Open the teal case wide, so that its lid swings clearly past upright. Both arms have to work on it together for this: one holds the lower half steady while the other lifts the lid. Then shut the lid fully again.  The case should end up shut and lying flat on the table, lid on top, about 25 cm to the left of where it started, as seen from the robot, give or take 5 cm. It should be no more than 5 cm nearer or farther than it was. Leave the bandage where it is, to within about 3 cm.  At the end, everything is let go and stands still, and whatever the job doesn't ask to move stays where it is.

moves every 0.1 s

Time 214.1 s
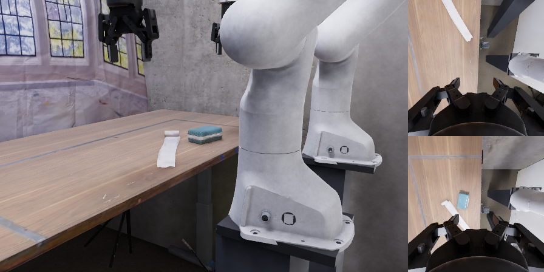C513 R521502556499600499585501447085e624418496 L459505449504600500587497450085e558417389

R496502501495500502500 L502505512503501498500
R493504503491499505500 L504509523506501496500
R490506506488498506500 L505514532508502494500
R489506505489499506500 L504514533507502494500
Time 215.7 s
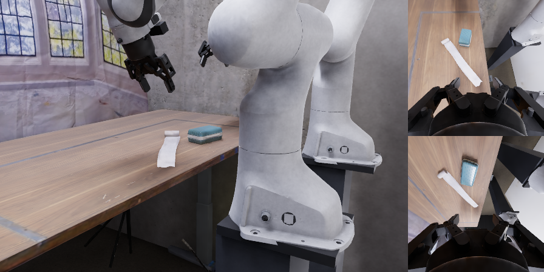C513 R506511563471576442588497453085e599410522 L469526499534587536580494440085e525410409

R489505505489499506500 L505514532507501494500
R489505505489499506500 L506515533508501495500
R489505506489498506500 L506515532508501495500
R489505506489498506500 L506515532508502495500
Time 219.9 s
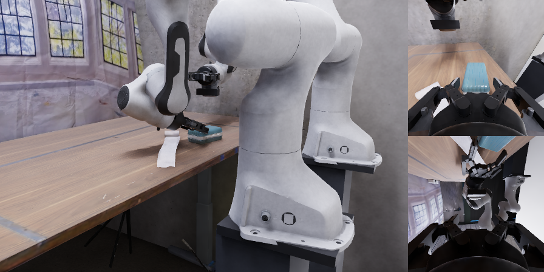C513 R487520572461500408592500461085e548438558 L495565561563542565572499431085e492442462

L503505505
L504506507
L502504505500500501460
L500503503500500501460
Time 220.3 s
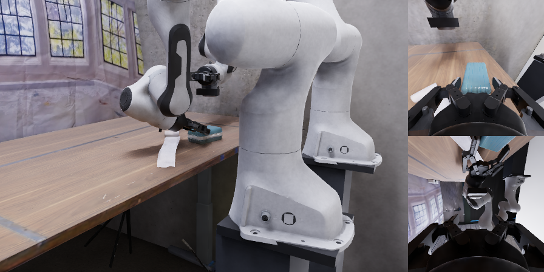C513 R487520572461500408592500461085e548438558 L496567563563542565572500430081e492444463

L499502501499499500460
L500502501499499500460
L500502501500500500460
L500502501500500501460
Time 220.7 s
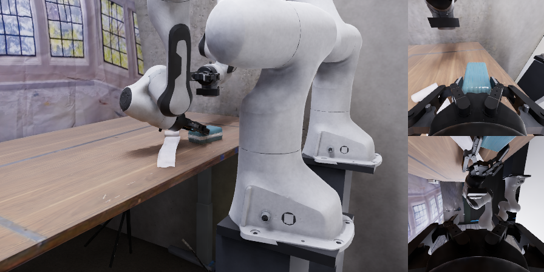C513 R487520572461500408592500461085e548438558 L496566563563542565572500431069e492443462

L500502501500500500460
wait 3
R499502498 L499493498
R498504496 L498485497500499500490
R498507494 L492474489500496500490
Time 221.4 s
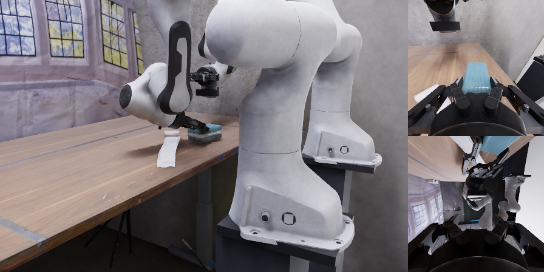C513 R487521571461499408592499461085e548439558 L495563562562542566573500432069e493441461

R497508493 L487470482500494500490
R498506495 L489477481500496500490
R497506494 L489481481500497500490
R497507492 L487482480500496499490
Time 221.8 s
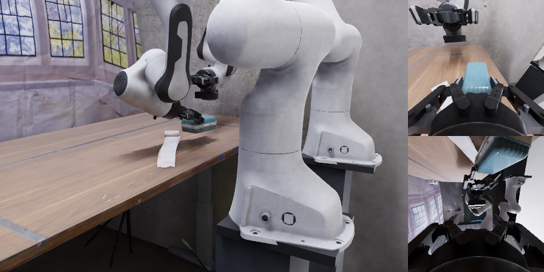C513 R486523569461499408592499461085e547439558 L490554555557543570578499437069e495432453

R496509490 L483478475501495499490
R496510489 L484478473501496499490
R496510490 L485481474501496500490
R496510489 L485482475500496500490
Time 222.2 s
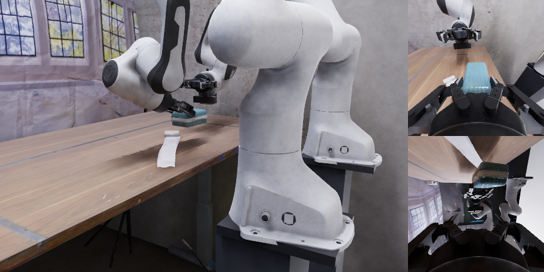C513 R484527565461499408592499461085e545440557 L482547544552543574582500443069e497425444

R494510486 L484481474501496500490
R493510484 L484482473501496499490
R494510484 L484483473500496499490
R494509483 L484482473500496500490
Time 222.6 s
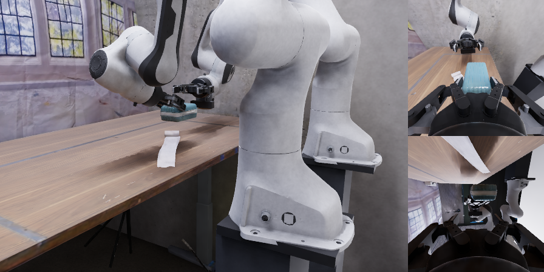C513 R482531559461499408592499461085e544440556 L475540534546543577586500449069e500420436

R493508482 L485480474500496500490
R492508481 L486482474501497499490
R491507478 L486482474501496499490
R492506478 L486483477500495499490
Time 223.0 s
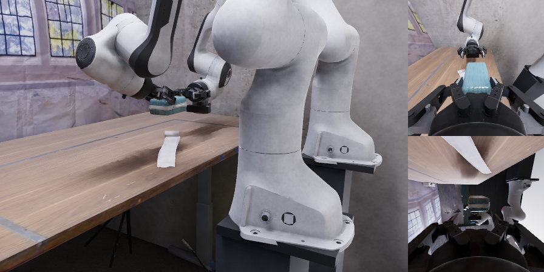C513 R479534552461499408592499461085e542440554 L468534524542542580589500454069e504416429

R494505483 L493486484500496500490
R494503485 L495489489500497500490
R495502487 L495491491500497500490
R495502485 L494490490501496500490
